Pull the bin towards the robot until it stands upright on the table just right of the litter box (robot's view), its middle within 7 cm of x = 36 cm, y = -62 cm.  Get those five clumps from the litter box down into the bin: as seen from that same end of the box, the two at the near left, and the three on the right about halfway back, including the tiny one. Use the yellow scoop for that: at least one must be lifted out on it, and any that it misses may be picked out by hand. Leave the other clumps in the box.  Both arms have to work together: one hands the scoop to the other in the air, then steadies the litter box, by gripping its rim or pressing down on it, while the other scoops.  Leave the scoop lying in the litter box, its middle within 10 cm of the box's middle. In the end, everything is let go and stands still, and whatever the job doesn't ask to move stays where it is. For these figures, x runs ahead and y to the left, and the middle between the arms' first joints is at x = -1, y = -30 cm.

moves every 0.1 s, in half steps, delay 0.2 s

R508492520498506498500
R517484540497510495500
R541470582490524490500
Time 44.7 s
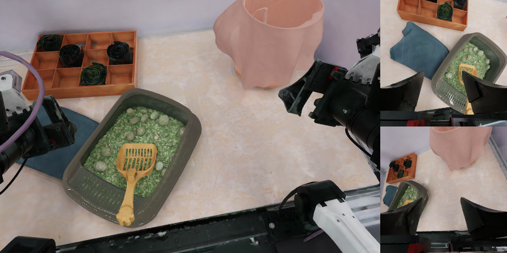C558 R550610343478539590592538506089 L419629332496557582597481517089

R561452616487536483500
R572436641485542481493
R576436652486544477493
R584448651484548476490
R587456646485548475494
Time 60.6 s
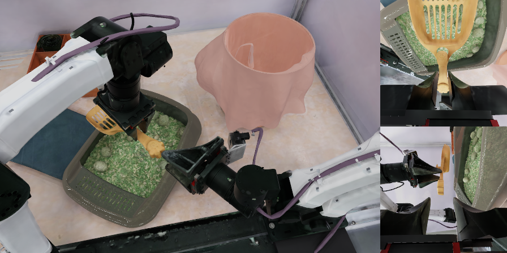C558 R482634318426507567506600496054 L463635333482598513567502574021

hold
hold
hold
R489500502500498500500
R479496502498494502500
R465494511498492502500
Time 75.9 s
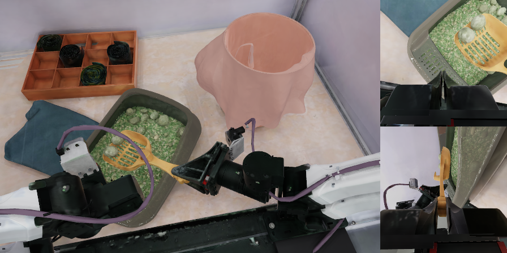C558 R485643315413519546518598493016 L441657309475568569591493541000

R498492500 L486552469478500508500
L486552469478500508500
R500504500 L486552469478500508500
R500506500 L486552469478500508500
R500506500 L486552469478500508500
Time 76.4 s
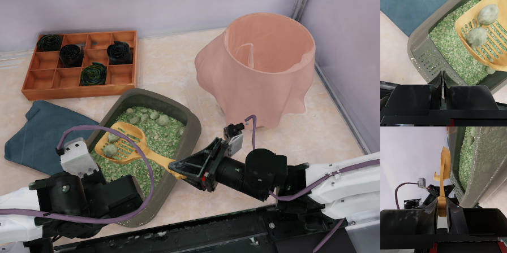C558 R484638315412513546512599495016 L441657309475568569591493541000

R500506500 L486552469478500508500
R500506500 L486552469478500508500
R500506498 L486552469478500508500
R502506500 L486552469478500508500
R502506500 L486552469478500508500
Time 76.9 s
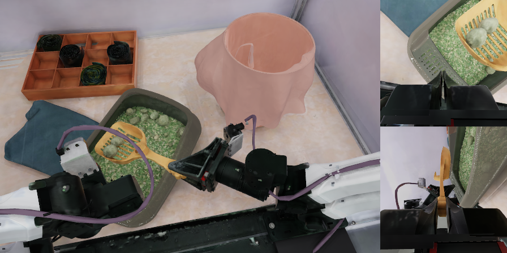C558 R484638315412513546512599495016 L441657309475568569591493541000

L486552469478500508500
L486552469478500508500
L486552469478500508500
L486552469478500508500
R507510507500506492490 L486552469478500508500
R513520517498510481490 L486552467478500508500
R520492534500520480490 L486552467478500508500
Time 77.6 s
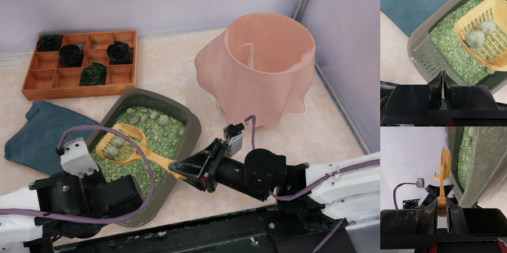C558 R484639315413515546514599494016 L441657309475568569591493541000

R524462552500528482490 L486552469478500508500
R534426564503534486490 L486552469478500508500
R545412572502536488490 L486552469478500508500
R562416569500534488490 L482552466477500512500
R573422565498528487490 L476554465475502513500
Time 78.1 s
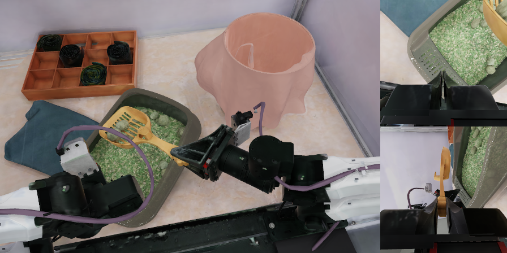C558 R486626321418515555514599494016 L441657309475568569591493541000

R586428562498526489490 L464532464472502519500
R590428559498524489490 L450510464469502522500
R598436560498530491490 L465476460460502515500
R602448563498534491490 L478444459455500509500
R604474561497538493490 L530434483444490485500
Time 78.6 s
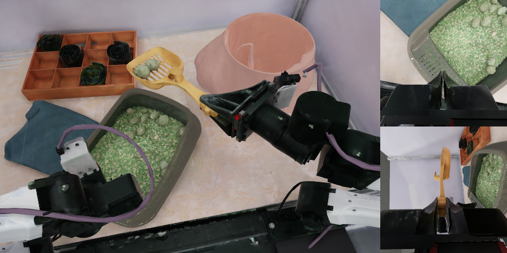C558 R503600335431508572505600494016 L440657308474570566591494541000

R604490559499540494490 L577438513438478461500
R596510552498538491490 L591460534429468455514
R590518549494536491490 L599476538428466453507
R589532544488534479490 L604492541430468451512
R589542542480532469490 L605496545435464446500
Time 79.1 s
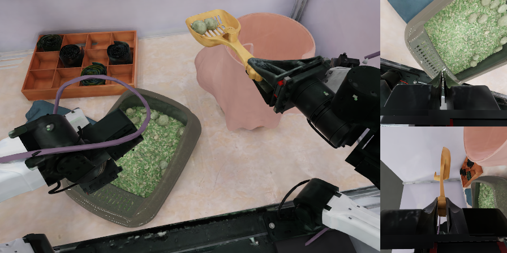C558 R525593347456507589502600493016 L449645312481591538582493557006

R575554525470522455490 L605518556439462447524
R555564513460510443490 L603536565441460448519
R535566507460498435490 L582558557455466460521
R529562508461492429490 L566574550469474471509
R527546509484476407490 L537566522480484486506
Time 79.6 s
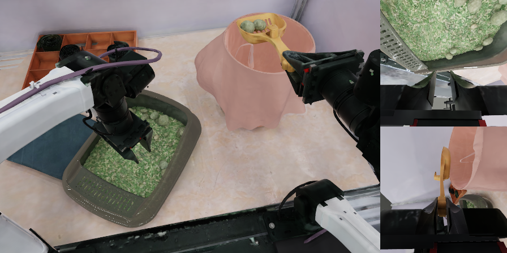C558 R543596354480523595517596480016 L466647326505600502563496577032

R520528510502458388490 L516556503488492498500
R518518510519440371490 L501540494491494502500
R519512508527430363490 L495530493491496502500
R521514508530426359490 L497522495493496503500
R521512508533426356490 L499520496493496503500
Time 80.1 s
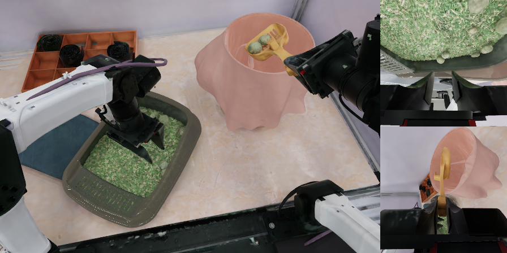C558 R546600356482538591568571483016 L471656329512599493557499582039

R520512510531424355490 L499520496493496503500
R522512511531424355490 L497520495493498503500
R518508510530424359490 L497518495493498503500
R515510509527424363490 L499514496
R507506507522438390490 L500506498
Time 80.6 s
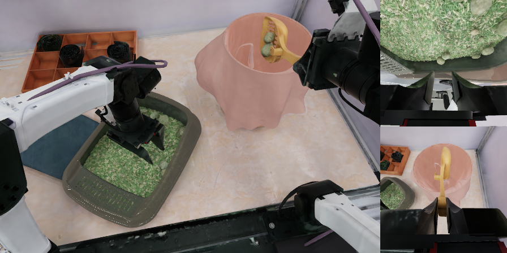C558 R550601357476539589596498526016 L471657329511599492556500583039

R502504509519450416490
R500504508511470447490
R501506506505482466490
R497508505500490482490
R497510504498494487490
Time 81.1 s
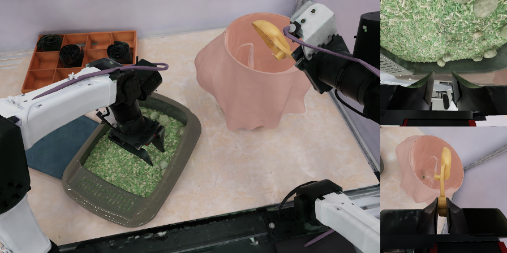C558 R551601357472542586569447549016 L471659329511599491556502583039

R497508505498496491490
R497508504497496493490
R499508504
R500506502
hold
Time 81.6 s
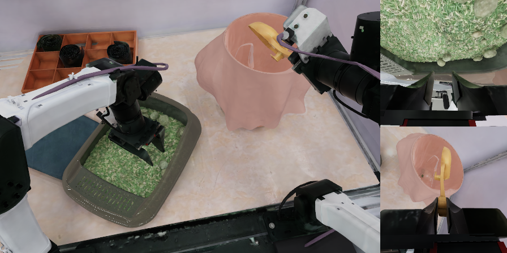C558 R550602357470543585564442551016 L471659329511599491556502583039

hold
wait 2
R495482503506506520490 L513512509503514496500
R489464506513510537490 L527526518507528495500
R493440507522520564490 L533548521507530495500
R495420507530528584490 L537564522509526496500
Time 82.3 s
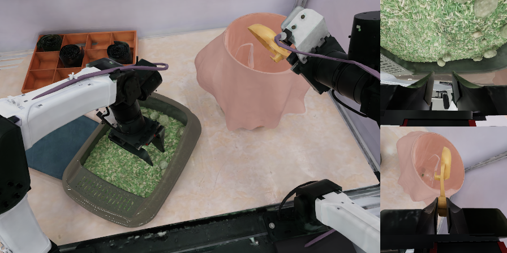C558 R550602357471544585564443552016 L471659329511599490556502583039

R501420504532534598490 L530558512509518496500
R502428502530536604490 L522554500507512497500
R509444504528532597490 L510542490502510500500
R523448507527534589490 L504532489500508502500
R543456511526534573490 L504520491500508502500
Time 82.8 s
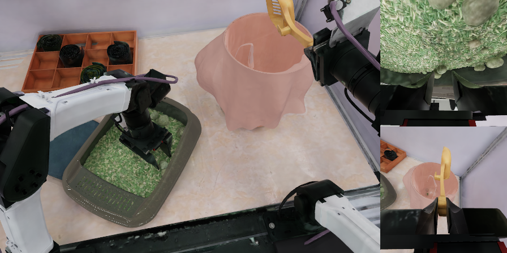C558 R550589356472515595591472531016 L475670331511599490563501577039

R558464514524538562490 L504512493500506502500
R562476516519536549490 L504508493500506500500
R556484513516532542490 L504508493500506502500
R538496512510522531490 L504508493500506502500
R531504510508518522490 L504506493500506502500
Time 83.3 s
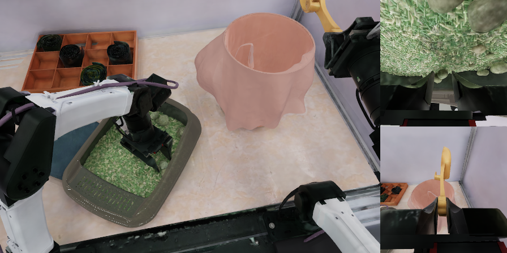C558 R559581356492494599599506509016 L475672330510599490564501577039

R517510507504510513490 L503506495500506500462
R513510507502506509490 L501504496500506500462
R509510506503506507490 L498502498500504500476
R507510507501504506490 L498502500500502500478
R503510507 L500500500500500500478
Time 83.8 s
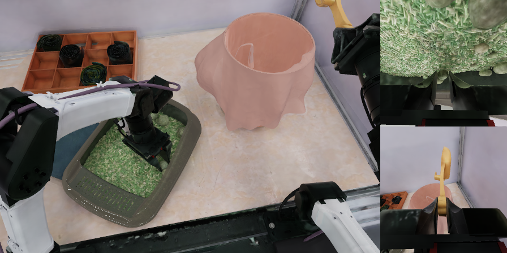C558 R563580357501491600599515501016 L475673330510599489565501576024

R503512507 L500500500500500500478
R501510506
R499508504
hold
hold
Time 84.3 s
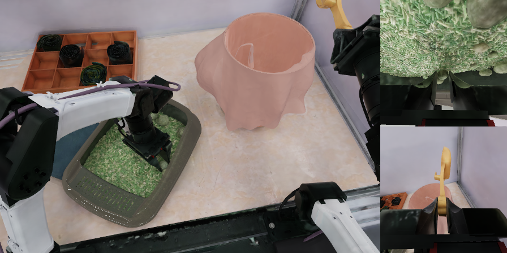C558 R564582358502491600599517500016 L475673330510599489566501575024

hold
hold
hold
hold
L487482485493500507490
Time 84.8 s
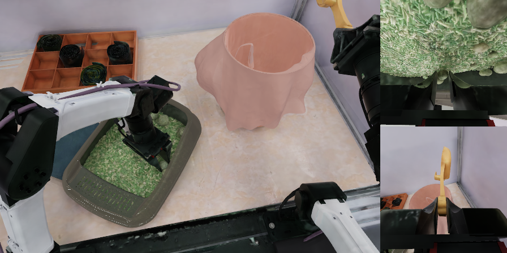C558 R564581358502490599598518500016 L475673330510599489566501575024

L475464471486500509490
L464416475485502513490
L462370488491504513490
L484344527519524508490
L501340547542544506490
L517360550555562509490
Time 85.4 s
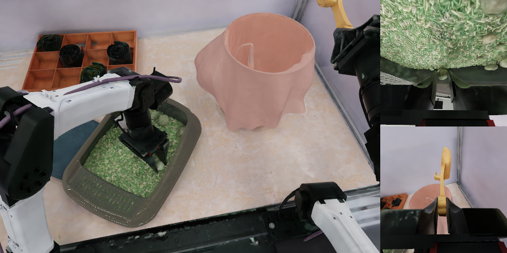C558 R564581358502490599598518499016 L473665328505598484568509573024

L531380547564574509490
L539396538565580511490
L539402540565582511490
L541394549569580510490
L550386557573580504490
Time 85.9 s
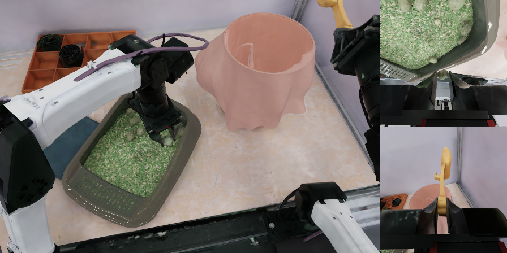C558 R564581358503490599598518499016 L481647335502599511590494542024

L558378558575580501490
L562372559576582497490
L577360566582582490490
L589348575585580482490
L611332589590576469490
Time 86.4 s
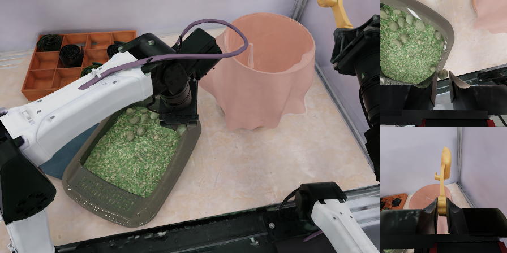C558 R564581358503490599598518499016 L491637340510592538599494489024

L625320600594574458490
L631316610590566448490
L633314612585562443490
L622346614571550451490
L615386619557540458490
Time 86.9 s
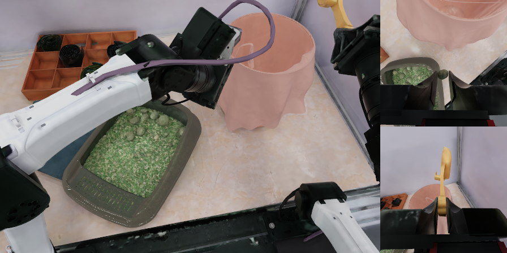C558 R564581358503490599598518499016 L509622353542570558583496444024

L598458613535524478490
L584512600516514493490
L570520579509506498490
L500500500500500500490
L500500500500500500490
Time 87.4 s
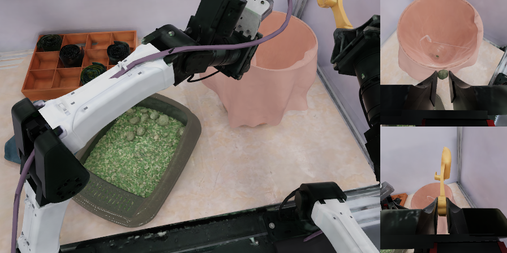C558 R564581358503490599598518499016 L526619369560554559571499430024

L472504466
L484458487505500495490
L501420504513498484490
L503418505514498482490
L503416505514498482490
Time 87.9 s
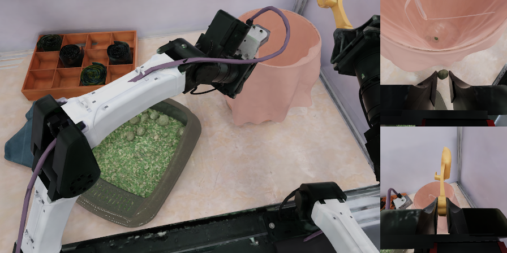C558 R564582358503490599598518499016 L524634368554565553571500429024

L503386505526500471490
L503358505536500460490
L481338484544500452490
L465326469547500448490
L458316467547502448490
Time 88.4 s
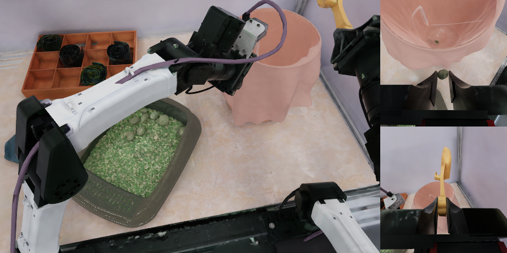C558 R564582358503490599598518499016 L523626367558558557571499429024

L462298476549502449490
L495310513546500452490
L523344537541502459490
L561420571525502474490
L587478597515502487490
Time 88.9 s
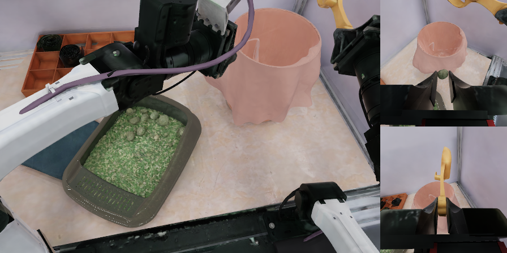C558 R564582358503490599598518499016 L516594360569524568570498429024

L603530610505500497490
L601564610497500505490
L577576585492500511490
L553576562489500514490
L531572541487500514490
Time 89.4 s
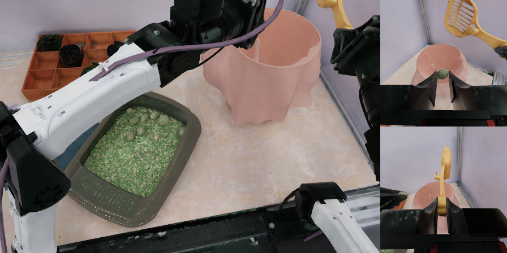C558 R564582358503490599598518499016 L532590376571514569570498428024

L524564533489500512490
L518552530492500509490
L517546528495500507490
L512532523
L506520520
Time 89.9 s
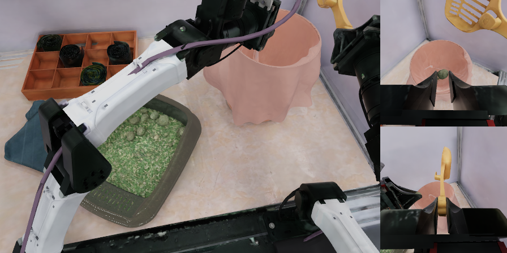C558 R564582358503490599598518499016 L539600382570522568570498429024

L503514515
L503514515
L503518515500500500520
L503520515500500500520
L505520515500500500518
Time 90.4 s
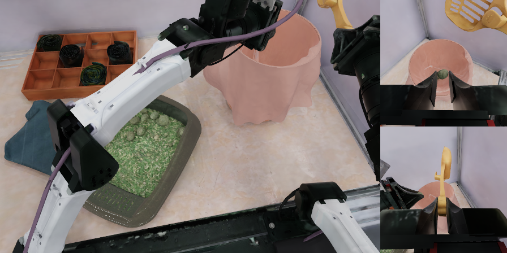C558 R564582358503490599598518499016 L539600382570524568570498429024

L505520515
L504518513
L502506509
L502492502
L502486500
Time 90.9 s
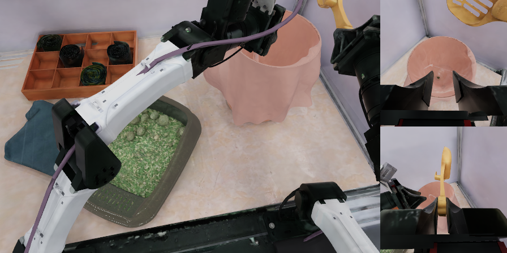C558 R564582358503490599598518499016 L540604384569526568570498429042

L502490498
L500494498
L498496498
L498496498
L498496498
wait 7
L498494498
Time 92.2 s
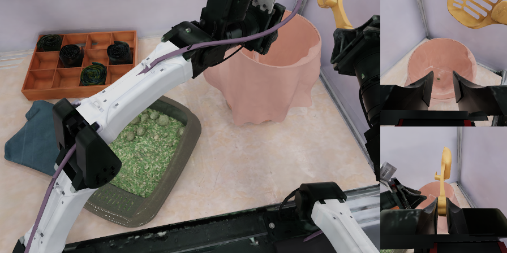C558 R564582358503490599598518499016 L540604385570524568570498429042

L498494498
L498494498
L498494498
L498490498
L498488498
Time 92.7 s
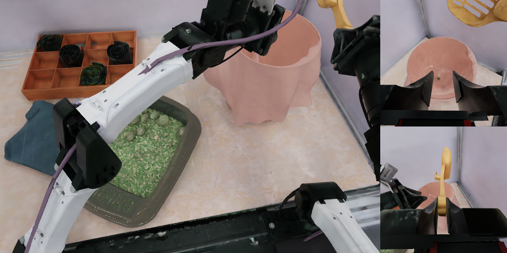C558 R564582358503490599598518499016 L540605385569525568570498429042

L500488498
L498490498
L498488500
L498490500
L498490500
L498490500
L486468487505500493500
L474446477511500488500
L436446444507496493500
L405440422505492495500
L371482399487480512500
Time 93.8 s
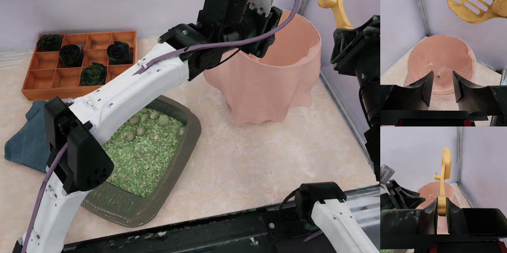C558 R564582358503490599598518499016 L537604382570525567570498429042

L353520389475468524500
L350570384458458537500
L352626375441454550500
L360654372427450551500
L359664370418446551500
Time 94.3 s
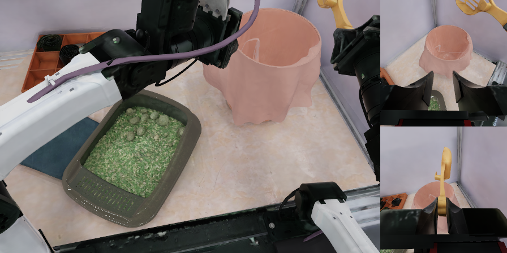C558 R564582358503490599598518499016 L511593361560531574578498437042

L376648388413438536500
L391626401412430521500
L417602426413422505500
L440580445418418494500
L453578460418416492500
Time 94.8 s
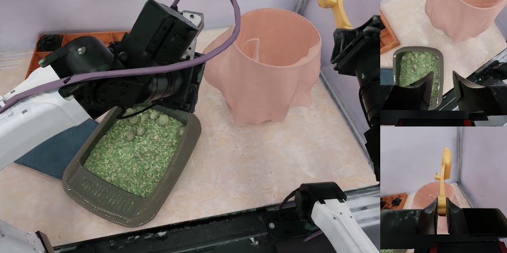C558 R564582358503490599598518499016 L491609339533569565593489464042

L456588465414416493500
L456588463412418493500
L459582461412418491500
L459574459412420491500
L463570460413420489500
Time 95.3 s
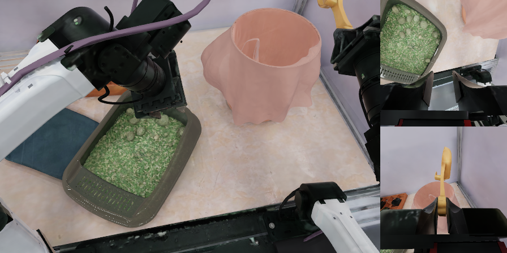C558 R564582358503490599598518499016 L484615334519588544594472516042

L467570463413422489500
L466570465413422487500
L467586473417426488500
L467602479418428490500
L485620481440448496500
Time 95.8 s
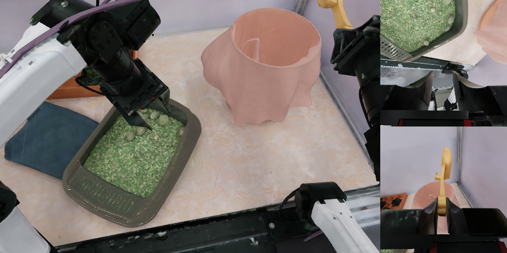C558 R564582358503490599598518499016 L477620333521597515571474566042

L505628485461466500500
L517622477475482505500
L518602471482490507500
L513574468482494507500
L503556464482496509500
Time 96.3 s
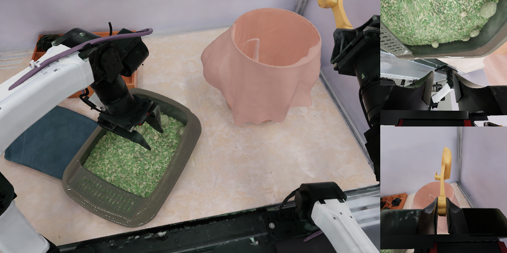C558 R564582358503490599598518499016 L473640330522597495550493586042

L496540469482496509500
L492530470482496509500
L491524472482496509500
L491524472482496509500
L489524471482498509500
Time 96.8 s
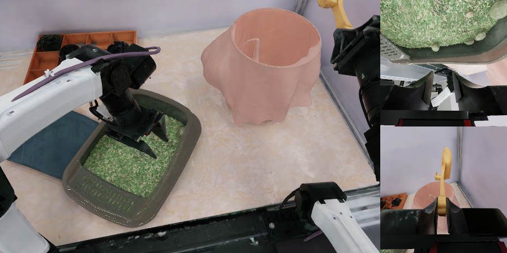C558 R564582358503490599598518499016 L475646329522597494549494587042

L489524471482498509500
L489522473484498509500
L492518478486498507500
L493514482489500506500
L494512489491500504500
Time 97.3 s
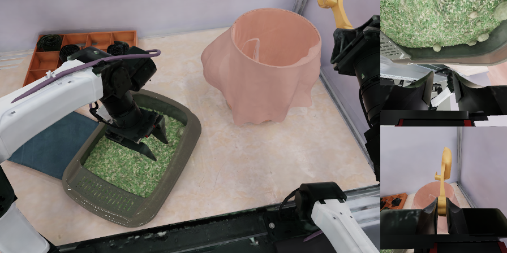C558 R564582358503490600598518499016 L475647327521597492548497587042

L497512495493500505500
L498510498
L498506500
L500500502
L501496504
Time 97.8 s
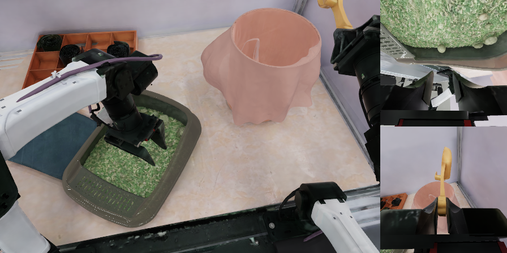C558 R564582358503490600598518499016 L474649325518597487548503588042

L501496504
L501496504
L501496504
L501496504
L501496504
L501496504
L501496504
L501496504
L502498502
L500498502
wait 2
